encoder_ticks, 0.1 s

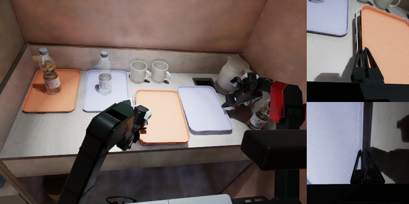R joints -11 149 -114 40 20 -4, 515 -356 39, 36 29 -88, 2 -95 -31, 2. L joints -37 127 -42 -52 20 -35, 434 105 63, 87 -14 -48, 1 -96 29, 2. Camera -123 189 719, 68 -18 -71, -11 -98 14
1926,3741,751,2500,2270,2000,2,1622,3492,1565,1457,2281,1652,2

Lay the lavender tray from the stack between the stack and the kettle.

1927,3753,755,2489,2271,1998,0,1622,3492,1565,1457,2281,1652,0
